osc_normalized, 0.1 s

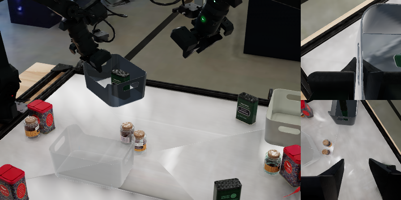R 118 -82 263, 20 39 -90, 89 -46 -1, 44. L 269 274 84, 28 -26 -93, -56 -82 6, 2. Camera -969 -361 762, 81 30 -50, 34 -94 0

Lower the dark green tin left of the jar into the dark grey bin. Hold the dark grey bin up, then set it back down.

[0.000, 0.000, 0.000, 0.000, 0.000, 0.000, -0.12, 0.010, 0.069, -0.031, 0.004, -0.004, -0.001, 1.00]
